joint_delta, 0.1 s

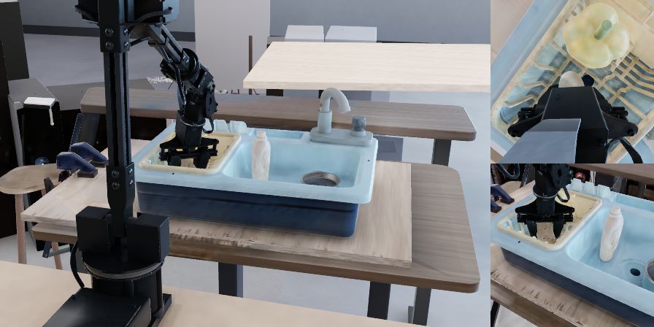R joints -2 2 30 17 50 -50, 299 23 61, 15 20 -97, 62 -78 -7, 30. Camera -591 -294 452, 90 22 -37, 24 -97 0

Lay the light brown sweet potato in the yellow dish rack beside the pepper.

R505505503501493505470
